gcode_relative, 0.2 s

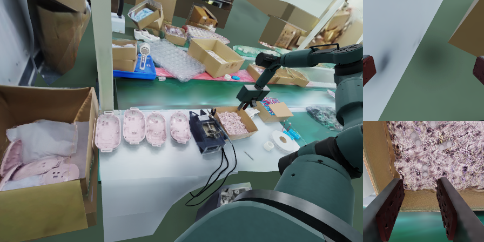R 417 -875 107, 0 -1 -100, 44 90 0, 27. L 513 395 -186, 55 -1 -84, -2 -100 0, 86. Base. Head -47 55. Camera 290 -38 641, 32 -62 -72, -68 -68 28

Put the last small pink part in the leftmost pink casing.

T1 G91 G1 X1.5 Y0.5 Z0.6 A0.0 B-0.2 C0.1 S25.5
